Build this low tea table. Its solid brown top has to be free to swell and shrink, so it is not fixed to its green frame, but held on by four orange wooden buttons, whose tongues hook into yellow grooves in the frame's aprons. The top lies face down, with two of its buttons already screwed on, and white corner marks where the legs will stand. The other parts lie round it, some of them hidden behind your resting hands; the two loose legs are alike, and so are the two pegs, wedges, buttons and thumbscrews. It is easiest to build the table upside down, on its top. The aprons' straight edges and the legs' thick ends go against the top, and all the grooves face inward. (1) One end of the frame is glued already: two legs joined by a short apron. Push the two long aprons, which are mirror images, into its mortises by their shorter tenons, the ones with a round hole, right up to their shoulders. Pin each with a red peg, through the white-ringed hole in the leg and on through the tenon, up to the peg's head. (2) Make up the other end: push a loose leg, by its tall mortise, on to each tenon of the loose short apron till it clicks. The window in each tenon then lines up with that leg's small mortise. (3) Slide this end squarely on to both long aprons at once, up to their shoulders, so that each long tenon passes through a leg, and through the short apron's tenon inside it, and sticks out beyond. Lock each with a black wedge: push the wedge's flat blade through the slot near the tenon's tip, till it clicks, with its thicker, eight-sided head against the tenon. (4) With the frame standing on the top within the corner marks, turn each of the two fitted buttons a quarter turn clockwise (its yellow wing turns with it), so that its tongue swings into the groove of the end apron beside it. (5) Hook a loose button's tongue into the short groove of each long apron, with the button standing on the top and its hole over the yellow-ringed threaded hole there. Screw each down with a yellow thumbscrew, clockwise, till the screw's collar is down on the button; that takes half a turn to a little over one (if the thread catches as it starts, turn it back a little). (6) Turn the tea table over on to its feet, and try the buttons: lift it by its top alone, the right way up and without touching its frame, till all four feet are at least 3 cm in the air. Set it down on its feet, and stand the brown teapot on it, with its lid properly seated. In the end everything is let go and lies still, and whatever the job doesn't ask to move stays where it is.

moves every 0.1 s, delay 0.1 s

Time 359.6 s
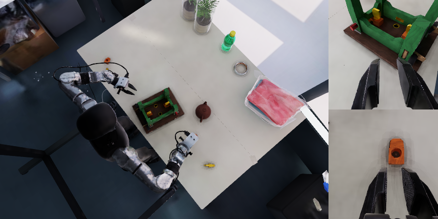C575 R532804289540580544573501431020e494742236 L458788352581549466462500408023e381746352

R502499499
hold
hold
R500500499500500499534
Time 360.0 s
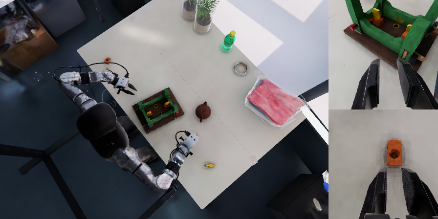C575 R533804289541580544572501431020e494742236 L458788352581549466462500408023e381746352

R500500500500500499534
R500499500500500500521
hold
hold
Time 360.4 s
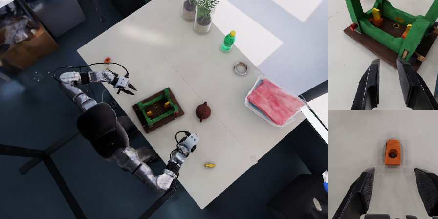C575 R533804288542580543572500430053e494742236 L458788352581549466462500408023e381746352

hold
hold
R503506502
R505511504500502500500
R505510503
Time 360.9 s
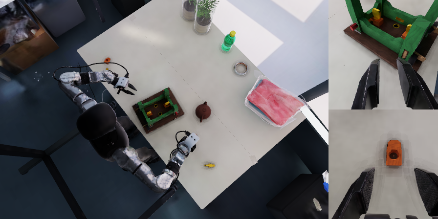C575 R533805289541580544572501431053e495742237 L458788352581549466462500408023e381746352

R505509502
R505508503
R504510504
R504509502
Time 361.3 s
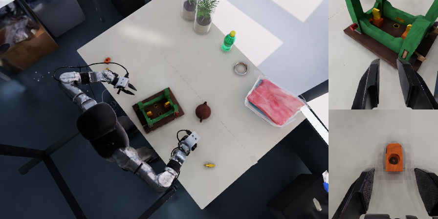C575 R535808291542580543571501429053e496745238 L458788352581549466462500408023e381746352

R503508502
R503508503
R503508504
R503505503
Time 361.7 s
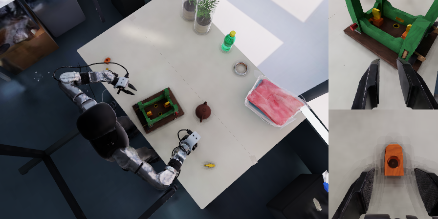C575 R536810291542580543571501429053e496748240 L458788352581549466462500408023e381746352

R502503500e499506500
R500502500e498505499
hold
hold
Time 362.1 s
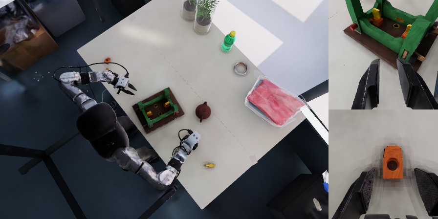C575 R537811292542580543571500429053e496749240 L458788352581549466462500408023e381746352

R499501501
R499502501
hold
hold
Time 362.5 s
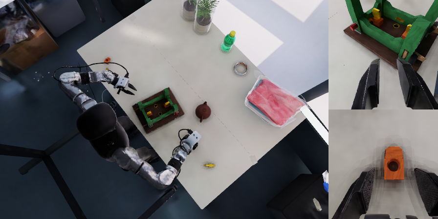C575 R537811292542580543571500429053e496749240 L458788352581549466462500408023e381746352

R499501499500500500460
R499501499500500500460
R499500500500500500461
R499500500500500500477
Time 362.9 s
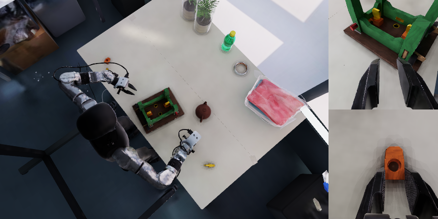C575 R537811292543580543571500429024e496750240 L458788352581549466462500408023e381746352

R499501500500500500477
R499501500500500501477
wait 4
R499486500500499500490
R499472500
R486464515501486500490
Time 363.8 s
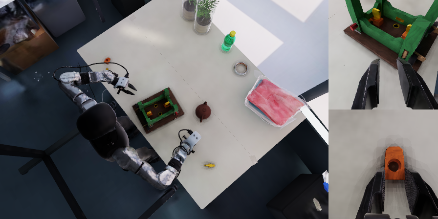C575 R536809291542581542571500430024e496748240 L458788352581549466462500408023e381746352

R474465529502474500490
R459475539501467500490
R454482541500467498490
R451487544500468498490
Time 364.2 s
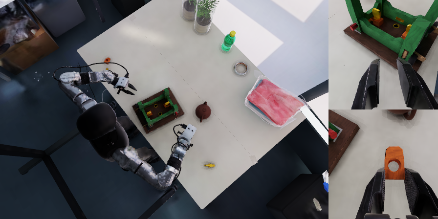C575 R527799301527580553588502453024e497743241 L458788352581549466462500408023e381746352

R450489545500468499490
R450490543499469499490
R451491541499469498490
R451492540499469498490e510511539
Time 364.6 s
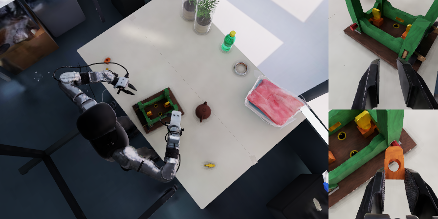C575 R508794318503580560600502491024e501745250 L458788352581549466462500408023e381746352

R452493541500468498490e507510544
R458496539500468498490
R467500536501469497490
R481520521500479498490
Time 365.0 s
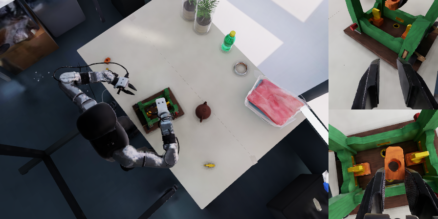C575 R489792332478580556595503532024e503748264 L458788352581549466462500408023e381746352

R493532511501488498490
R501534505502495498490
R501530505502497498490
R502516505503498498490
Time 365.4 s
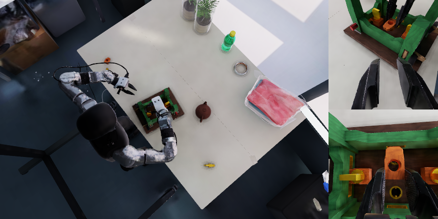C575 R485803335470581551589504545024e502753270 L458788352581549466462500408023e381746352

R501505505503499498490
R501498504502499498490
R500498504
R500497503
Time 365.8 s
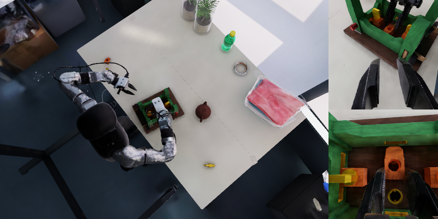C575 R486807335471581551589503546024e501755270 L458788352581549466462500408023e381746352

R500497504
R500497504
R500498503
R499498502
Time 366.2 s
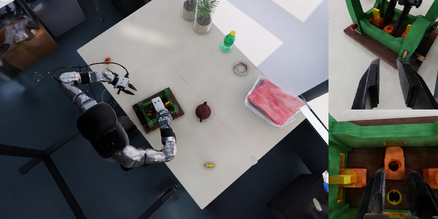C575 R486807336471580552589502546024e501755271 L458788352581549466462500408023e381746352

R500499501
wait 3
R500501500
R499504500
R499508500
R500510499
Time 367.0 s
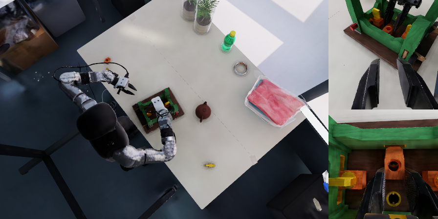C575 R485807336471580552588501547024e501755271 L458788352581549466462500408023e381746352

R501509499
R500506499
R500506497
R499505496
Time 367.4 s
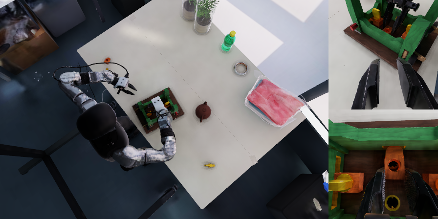C575 R486808337471579554588500547024e501756271 L458788352581549466462500408023e381746352

R499505496
R499505496
R499505496
R499504496
R500500500500500500490
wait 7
R499499498
R499498496498501500490
R498498497
R498498499
R498498502
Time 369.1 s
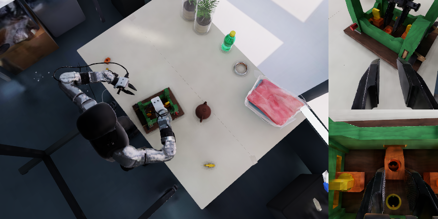C575 R485808337472580553588500547024e501755271 L458788352581549466462500408023e381746352

R498498503
R497499503
R498498504
R497498504
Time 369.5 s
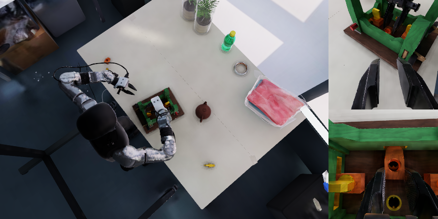C575 R485808337472581552588500547024e501755272 L458788352581549466462500408023e381746352

R497498505
R498498503
R499498502
R499498501
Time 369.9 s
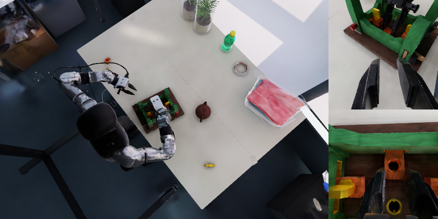C575 R484808338472581552588500547024e501756273 L458788352581549466462500408023e381746352

R499498501
R499498501
R499498501
R499498501
R500498501
hold
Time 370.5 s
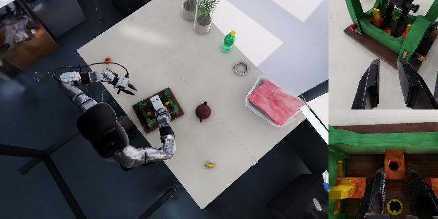C575 R484808338472581552589501546024e501756273 L458788352581549466462500408023e381746352

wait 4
R500499501501500500514 L495500508
R501499501501500500513 L490500515
R504489494501500500510 L486499521
R508480485 L485498522
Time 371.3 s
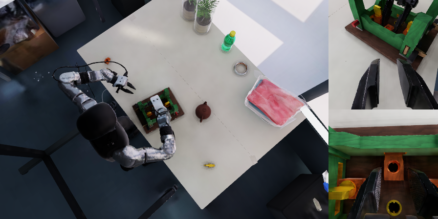C575 R485807338472580553589500546035e501755272 L455788355580549466461499408023e380746351

R513475478502509498500 L486498521
R515477475505518497500 L488498519
R522483470508527496500 L493499512
R527487466509530495500 L497500506
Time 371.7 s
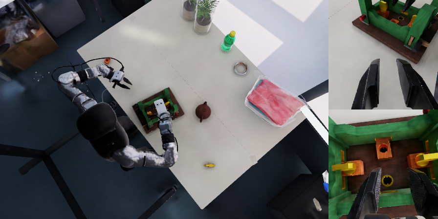C575 R492799330484579560595495531035e502751262 L450788361581549466462500408023e380746351

R532490464510532494500 L500499502
R533491464511532493500
R533493462512532493500
R533494461512532493500
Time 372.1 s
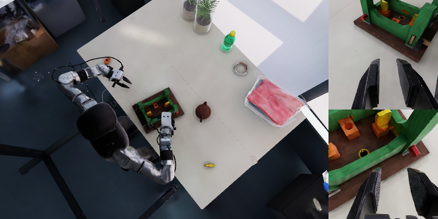C575 R505797316517572567599486490035e498750244 L450788362581549466462500408023e380747351

R533495460513532493500e476495465
R533497458513532493500e476496471
R535496456512533491500
R537495455512533489500
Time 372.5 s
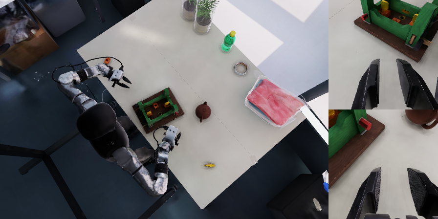C575 R516799299548563561585485449035e489748231 L450788362581549467462500408023e380747351

R534500451511533490500
R533503448510534490500
R530505447510534491500
R528507445509534492500
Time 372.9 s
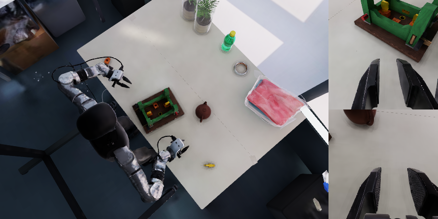C575 R528799283576549542555486417035e483750226 L450788362581548467462500408023e380747351

R526509445508533493500
R524511446507532493500
R522512453506530494500
R520513459505528495500e488529507
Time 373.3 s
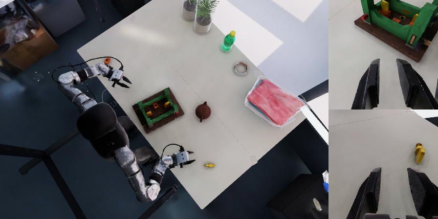C575 R538801266592538513516495401035e479758225 L450788362581548467462500408023e380747351

R521512472503520496500e495525511
R523512480500513498500
R515509487497505499500
R503510490497503502500
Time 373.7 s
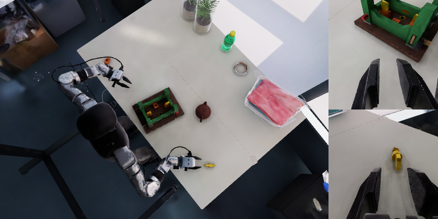C575 R547804258595532494493502400035e478766229 L450788362581548467462500408023e380747351

R497508493497501502500
R496506496498500502500
R496506496498500502500
R496505496498500502500
